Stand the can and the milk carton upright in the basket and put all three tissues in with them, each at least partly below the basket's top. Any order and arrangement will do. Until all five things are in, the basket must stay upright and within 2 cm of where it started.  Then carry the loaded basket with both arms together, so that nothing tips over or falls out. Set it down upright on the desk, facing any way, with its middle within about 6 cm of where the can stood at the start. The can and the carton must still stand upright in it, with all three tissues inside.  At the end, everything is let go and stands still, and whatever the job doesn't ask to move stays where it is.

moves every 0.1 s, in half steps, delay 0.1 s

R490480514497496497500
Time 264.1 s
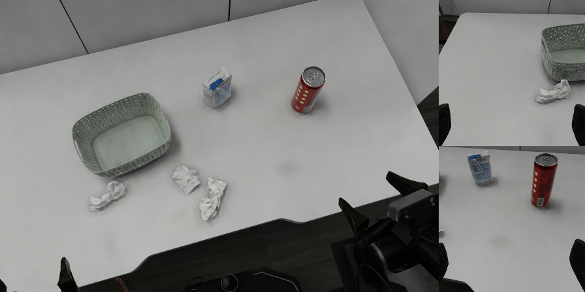C570 R567676294456549575588505548100 L423669254469555578594504535100

R482458528493492494500
R465436555489488493500
R453422576490484491500
R436428599490482489500
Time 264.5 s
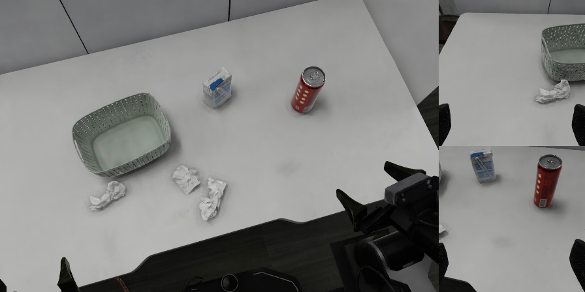C570 R564670299456556570586505551100 L423669254469555578594504535100

R427436611490482489500
R416456622490482489500
R410472627491482487500
R404496628491482487500
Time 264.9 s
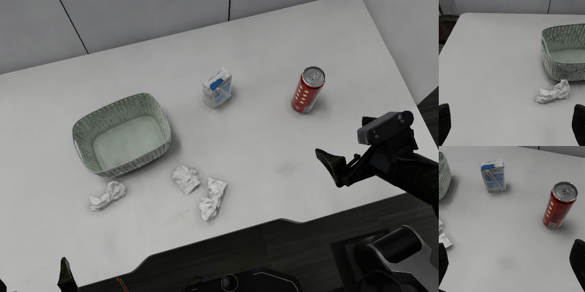C570 R553662316453565560581504559100 L423669254469555578594504535100

R399512624492484490500
R398532618492484490500
R397544613492484490500
R397560605492486490500
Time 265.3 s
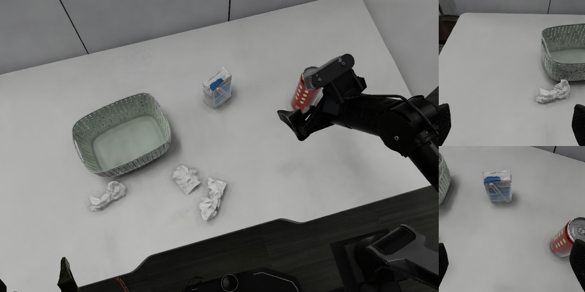C570 R537666336453573550575503566100 L423669254469555578594504535100

R397570599494486492500
R402580588494486492500
R406588581496486493500
R418586565496488493500
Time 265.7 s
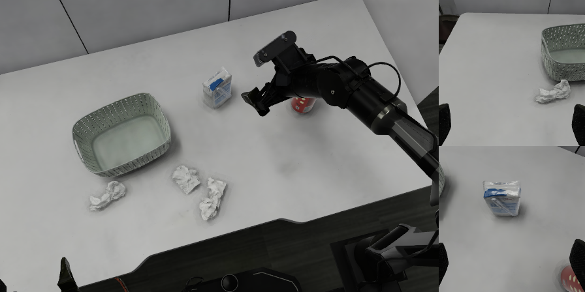C570 R521680351455579541570503571100 L423669254469555578594504535100

R428580553498490493500
R444564541499492496500
R454550531501494498500
R472526521
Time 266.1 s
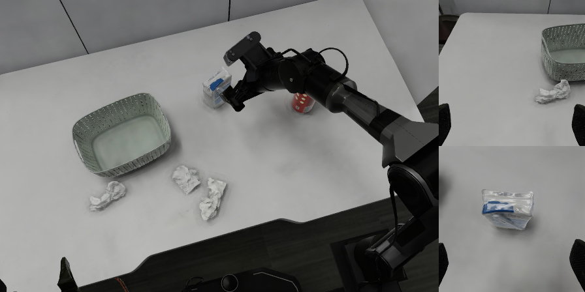C570 R511694358457583536566503575100 L423669254469555578594504535100

R482508514
R489498510
R492496508
R492496508
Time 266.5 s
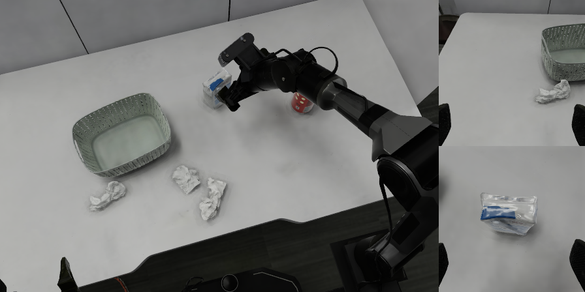C570 R509697360457583535566503575100 L423669254469555578594504535100

R492496506
R492498506
R492498506
R492498506
R492498506
R492498506
R495498505
R497498503
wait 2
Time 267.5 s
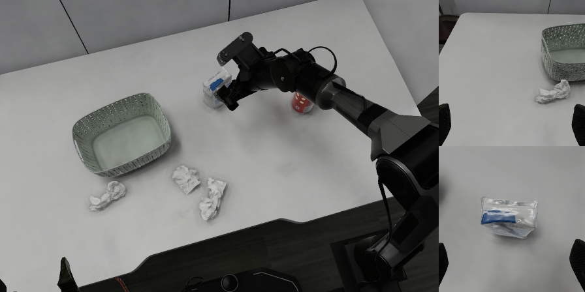C570 R508697360456582536565502576100 L423669254469555578594504535100

R487522511500506500500
R474544520500512500500
R461570531500514500500
R456586540500514500500
R463574538500508500500
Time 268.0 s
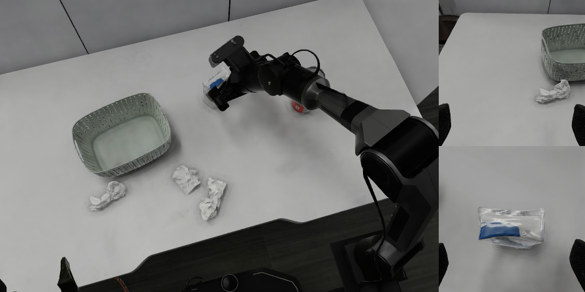C570 R503705363458583537569503572100 L423669254469555578594504535100

R472558534
R486528521502502499460
R495508511504502499460
R499498504502500499460
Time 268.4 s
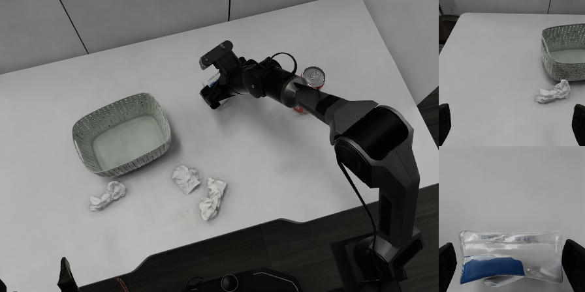C570 R499715368459583538571503570077 L423669254469555578594504535100

R499498502502500501460
R501498502502500501460
R501498502502500501460
R501498502502500499460
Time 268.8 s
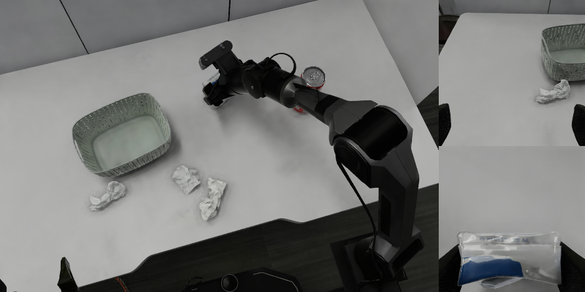C570 R499715368459583539572503570066 L423669254469555578594504535100

R497460505506500502490
R489422510507500506490
R480388497507500506490
R472358488509502506490
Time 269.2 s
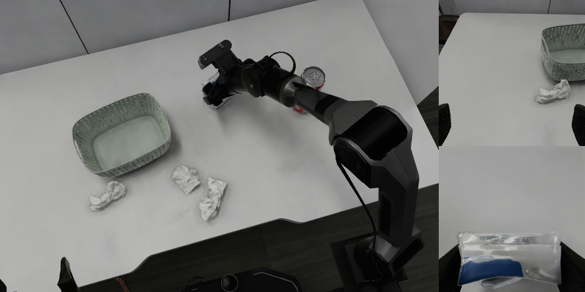C570 R498713367460583537571503570066 L423669254469555578594504535100

R451344466509504506490
R437346448509508506490
R423366430505510505490
R415384422505512505490
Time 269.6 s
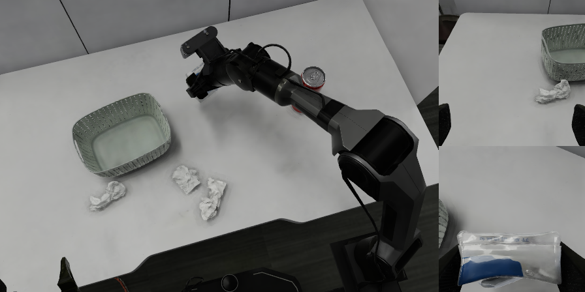C570 R489694361459582539572503569066 L423669254469555578594504535100

R410402418505514505490
R406416417503514505490
R408438418501514502490
R412450419501514502490
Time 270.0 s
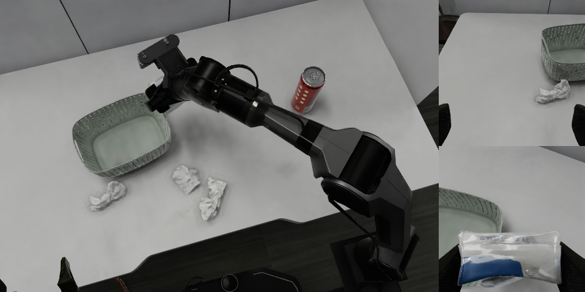C570 R471681346460582542575504566066 L423669254469555578594504535100

R427468433503512503490
R438482446503510503490
R462498471504508501490
R480510489506508502490
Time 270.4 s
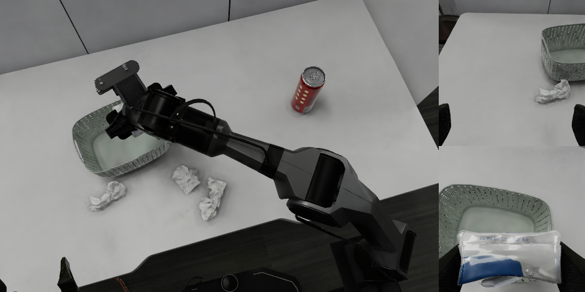C570 R457680333461582542577504564066 L423669254469555578594504535100

R497500503506506502490
R505486512507506504490
R505474514507504506490
R504472516507502506490
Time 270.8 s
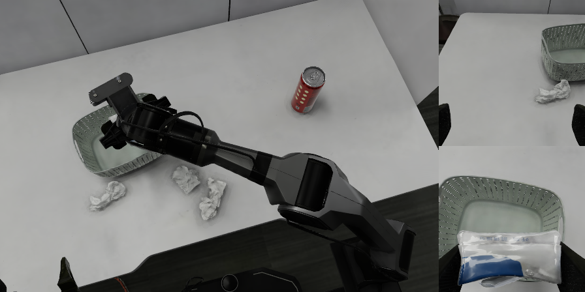C570 R455685331464583542578503562066 L423669254469555578594504535100

R504468516507502506490
R503468513507502506490
R503468513507502506490
R503468513506502508490
R503468513506502508490
R503468513507502506490
R503466511507502506490
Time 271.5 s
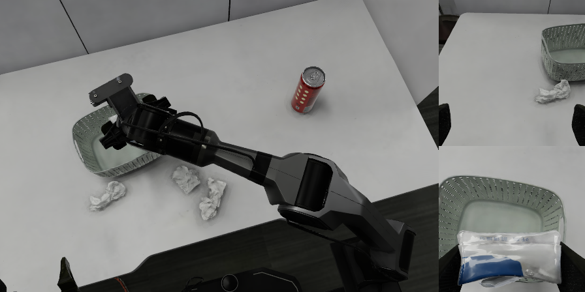C570 R455685331464583542578503562066 L423669254469555578594504535100

R505466512507504506490
R505466512507504506490
R505466514507504506490
R507466514507504506490
R506466516507504506490
R506466516507504506490
R507466514507502506490
R505466514507502506490
R505466514507502506490
R505466512507504506490
R505466512507504506490
R505466514507504506490
R507466514507502506490
R507466514507502506490
R504488518507504506490
R501508519507504506490
R499534518507504506490
R497550518507504506490
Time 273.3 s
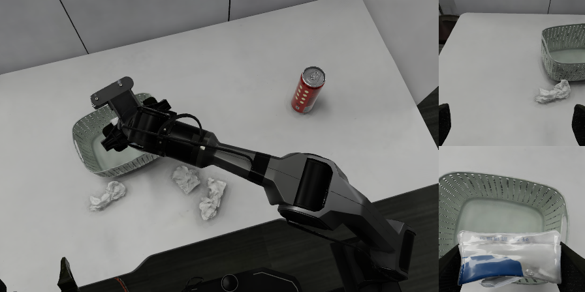C570 R455689331464584542578502562066 L423669254469555578594504535100

R497560518508504508490
R495564517508502508490
R495558517506502508490
R493550517507500506490
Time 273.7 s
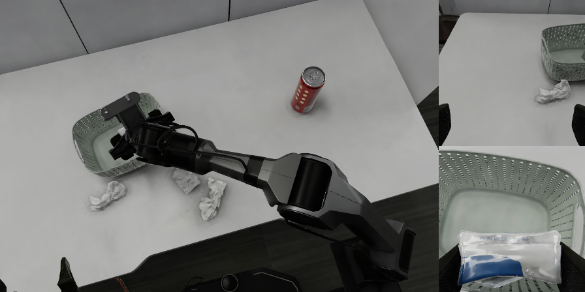C570 R455704331464583543579502561066 L423669254469555578594504535100

R500544515505502503490
R507544512502502499490
R507520512502502501514
R505502512504502501514
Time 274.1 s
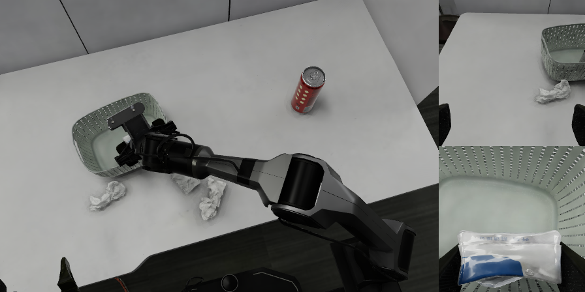C570 R455714331465583543579503561067 L423669254469555578594504535100

R508502510504502499511
R510504509
R512504509
R512504509
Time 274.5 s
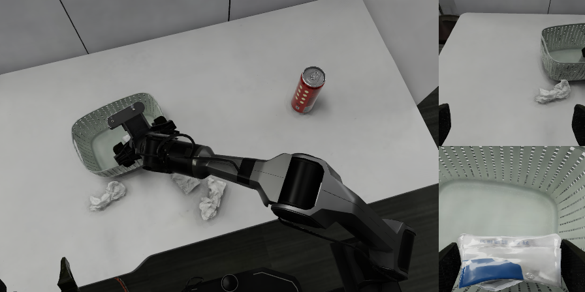C570 R454714332463582543579503561079 L423669254469555578594504535100

R510504509
R511504507
R511504507
R510504509
R512504509
R510504509
R511504507
R511502507
R510504509
R510504509
R510502509
R511502507
R511502507
R510504509
R512504509
R512502509
R511504507
R511504507
R511502507
R510502509
R510504509
R510502509
R511502507
R511504507
R510504509
R512502509
R514476510
R516448509
R540428513501504496500
R562410516501506498500
R602424527501510498500
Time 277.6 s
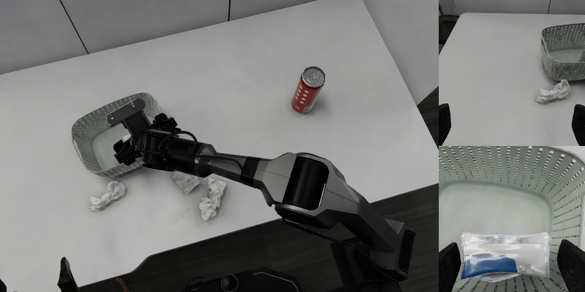C570 R456708332464582544579503561079 L423669254469555578594504535100

R638452535501514496500
R664470538501516496500
R671474542502518499500
R673468542504518501505
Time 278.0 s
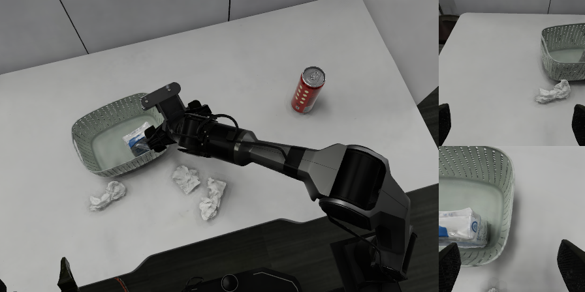C570 R478700336468584545583502556079 L423669254469555578594504535100

R673466542504518501505
R675466541504518499500
R676468539504518499500
R675472534502516499500
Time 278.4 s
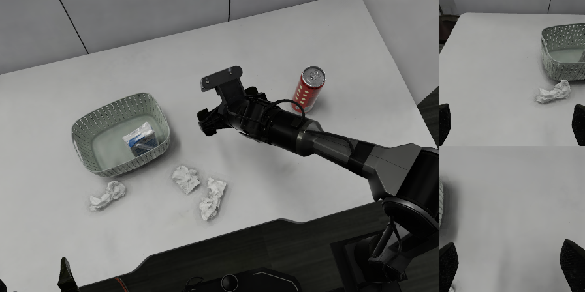C570 R506694343473583549589502546083 L423669254469555578594504535100

R676474532501516498500
R672474531501514498500
R668474528501514498500
R649478523501510498505
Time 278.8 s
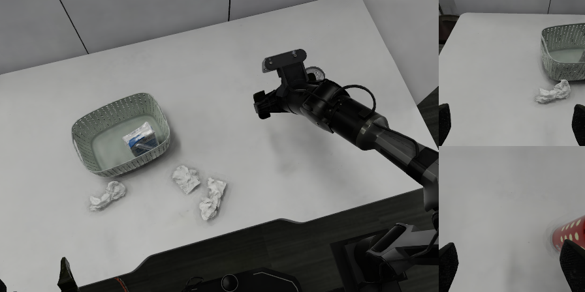C570 R535689349478583552593502537083 L423669254469555578594504535100

R632484519501508498505
R597498509
R572512503
R540512496
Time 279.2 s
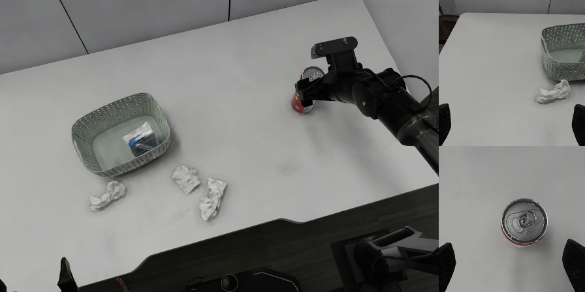C570 R555687354480582553595502532087 L423669254469555578594504535100

R520506495
R510500494
R507498496
R508498494
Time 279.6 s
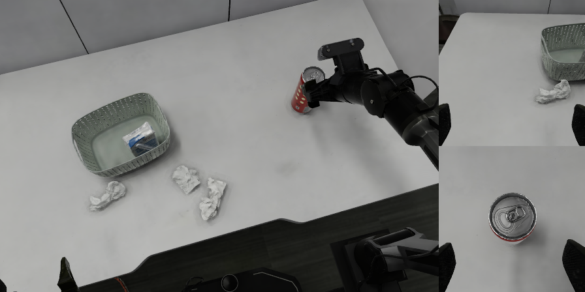C570 R557688354480583552594502534087 L423669254469555578594504535100

R508500494
R508500494
R508500494
R508500494
R508500494
R505500495
hold
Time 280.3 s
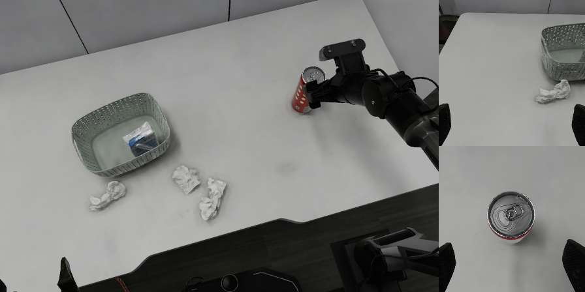C570 R558688353480583553594502533088 L423669254469555578594504535100

hold
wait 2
R496522515
R490544530
R485572548
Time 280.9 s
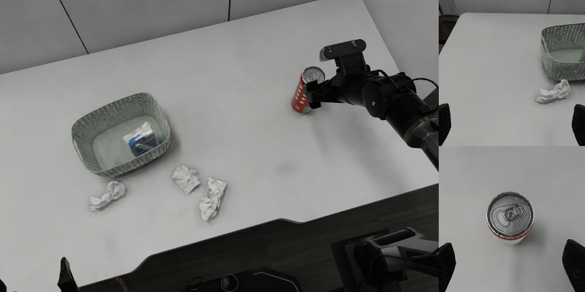C570 R558689354480582554594502533088 L423669254469555578594504535100

R481592555498502499500
R485584550
R487568540
R491542525498500499460
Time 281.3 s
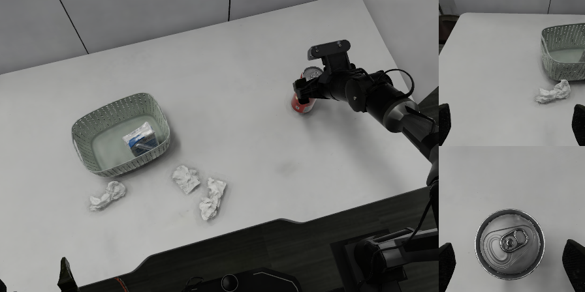C570 R555701362480582554595502533088 L423669254469555578594504535100

R494522513498500499460
R498510508500500500460
R498504506500500500460
R497504505500500500460
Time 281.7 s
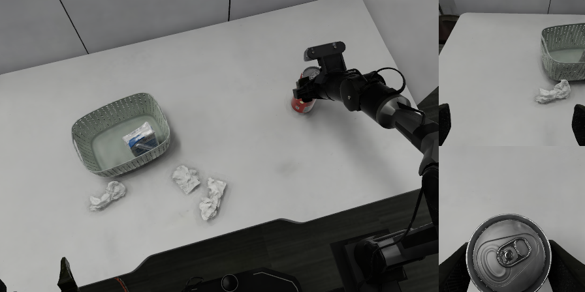C570 R555705364480582553595502532057 L423669254469555578594504535100

R498506506500500500460
R489468511504498501490
R479432517510496503490
R450410509510488503490
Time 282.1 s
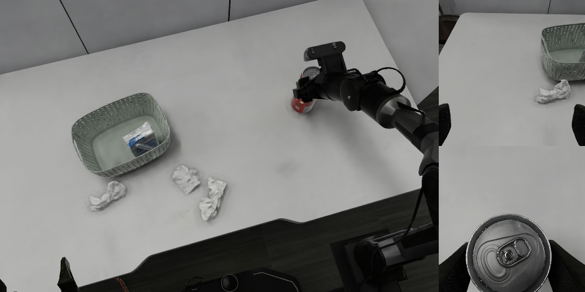C570 R555704363480583552595502532057 L423669254469555578594504535100

R421390502513482506490
R386390492512472507490
R368400483512468507490
R357416478512466507490
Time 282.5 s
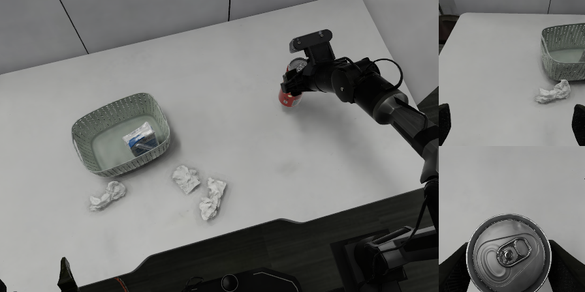C570 R542693362473582551590502543057 L423669254469555578594504535100

R351424475512466509490
R349432476510466509490
R347440476510468509490
R348442474510470509490
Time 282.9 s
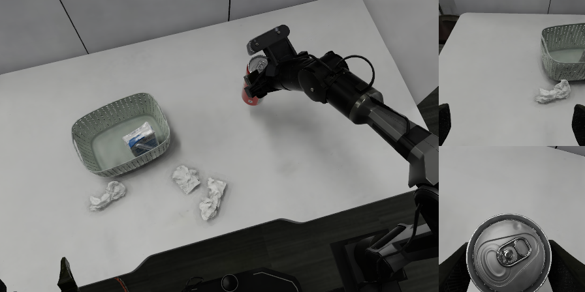C570 R519684358461579547579502561057 L423669254469555578594504535100

R348442474510470509490
R348438474510472511490
R350436472510472509490
R351434470510474511490
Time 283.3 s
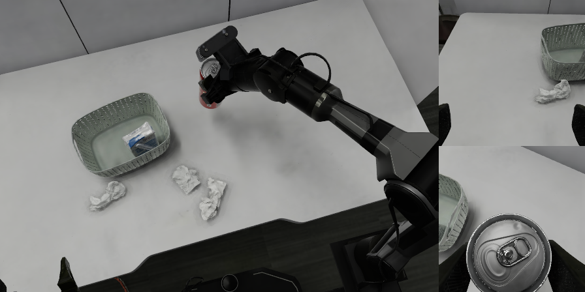C570 R494678353451577541567503574057 L423669254469555578594504535100

R351434469510474511490
R353436469510476511490
R355438468510478511490
R371448470510480509490
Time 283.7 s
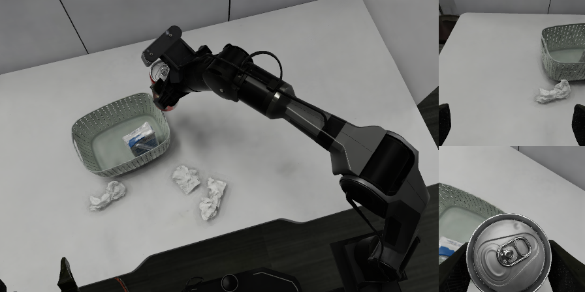C570 R470673348444575536556503583057 L423669254469555578594504535100

R387456472508482508490
R420470481506488508490
R443480487506492508490
R469478494506496508490
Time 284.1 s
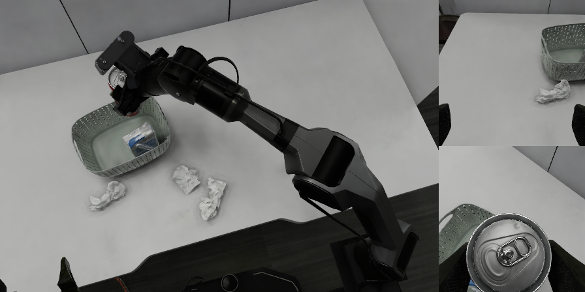C570 R453672344440574531548502588057 L423669254469555578594504535100

R482470497506498508490
R490462497506498508490
R490458497506498510490
R490458497506498510490
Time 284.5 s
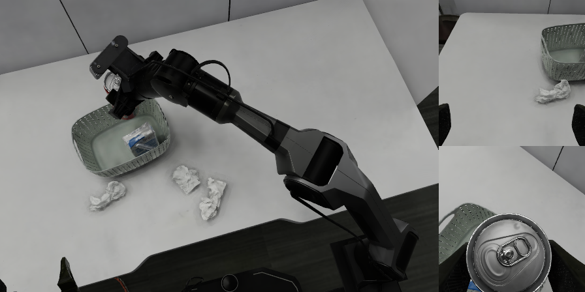C570 R451674344440574530547502588057 L423669254469555578594504535100

R490460497506500510490
R492460500506500508490
R492462498506500510490
R492462498506500510490
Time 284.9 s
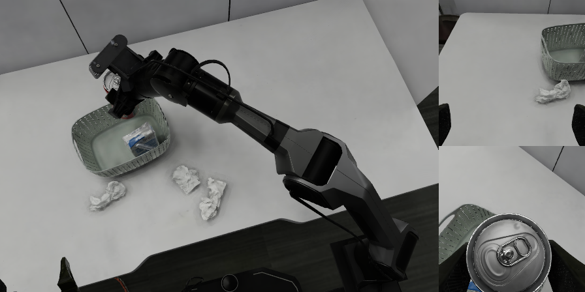C570 R450674344440574530547502588057 L423669254469555578594504535100

R492462498506500510490
R490458497508500510490
R490456497508500510490
R490456497507500512490
R492456498508500510490
R492456500508500510490
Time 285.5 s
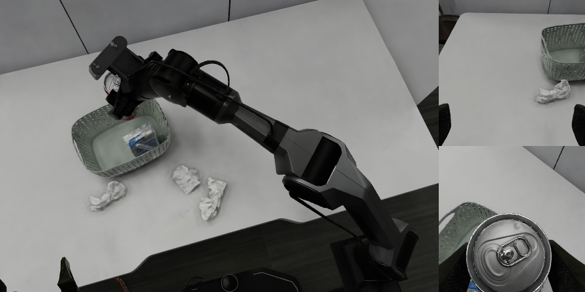C570 R451675344441575530547502588057 L423669254469555578594504535100

R492454500507500512490
R492454500507500512490
R492454500507500512490
R492454500507500512490
R492452500507500512490
R492452500507500512490
R492452500507500512490
R492452500507500512490
R490452499507500512490
R492450500507500512490
R492454500507500512490
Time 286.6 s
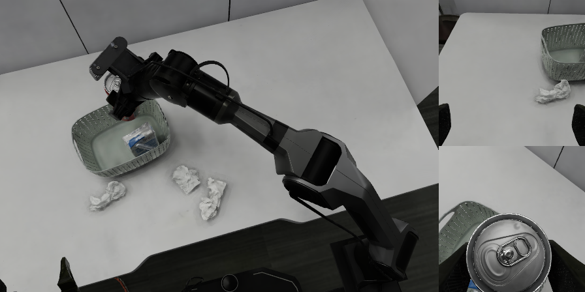C570 R451675343441575530547502588057 L423669254469555578594504535100

R492458500508500510490
R492458500506500510490
R492458498506500510490
R494460498506500510490
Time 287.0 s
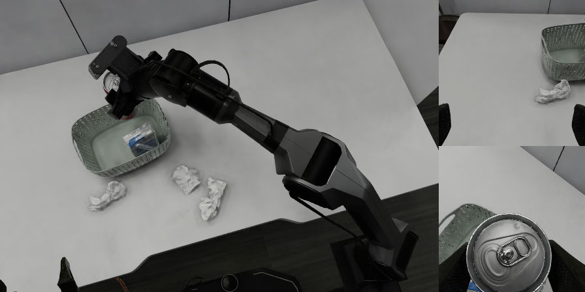C570 R450674344440574530547502588057 L423669254469555578594504535100

R494468498504500507490
R494470498504500507490
R490490499505500505490
R485512500503500503490
R481542501500500500490
R478564505499500496490
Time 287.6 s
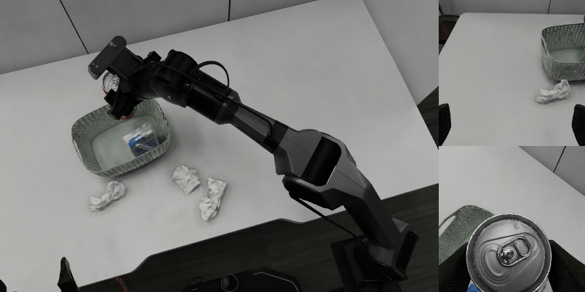C570 R450675344440574530547502588057 L423669254469555578594504535100

R477582508498500493490
R477588508496500491490
R479578509498500493490
R479562509499500496490
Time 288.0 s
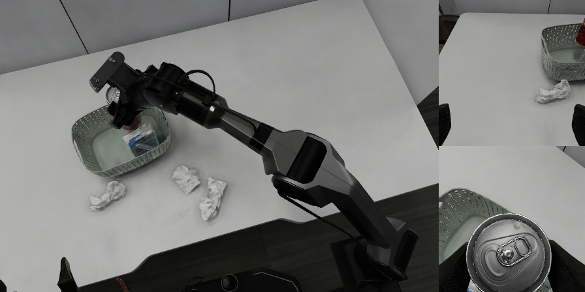C570 R448692344446580527547502588057 L423669254469555578594504535100

R486556505499500496490
R493556502499500496490
R495532503501500498518
R493508502501500502518
